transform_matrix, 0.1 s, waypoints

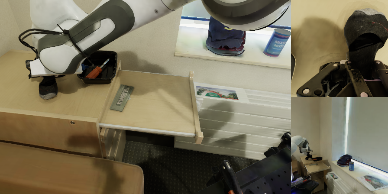R 723 489 53, 35 23 -91, -7 97 22, 25. Camera 72 422 483, 66 -34 -67, -41 -91 5
matrix: -0.933 -0.074 0.351 0.723 0.009 0.974 0.227 0.489 -0.359 0.215 -0.908 0.053; gripper: 0.025

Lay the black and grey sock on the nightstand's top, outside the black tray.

matrix: -0.937 -0.084 0.339 0.726 -0.005 0.974 0.225 0.488 -0.350 0.209 -0.913 0.033; gripper: 0.000
